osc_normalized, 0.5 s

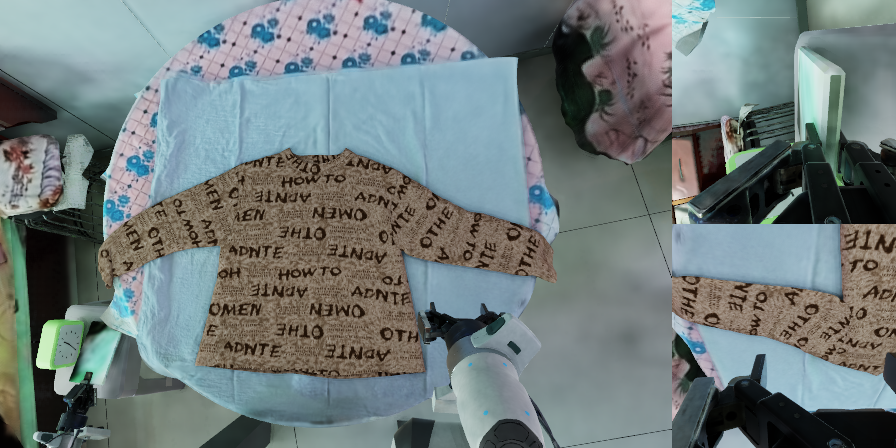R 457 -329 269, 45 0 -89, 0 100 0, 87. L 210 750 -259, 95 -4 -32, -32 1 -95, 13. Camera 454 -192 1087, 19 11 -98, 2 -99 -11

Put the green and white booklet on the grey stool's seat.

[-0.002, -0.001, 0.001, 0.000, 0.000, 0.000, -1.00, 0.002, -0.002, 0.003, 0.000, 0.000, 0.000, 1.00]
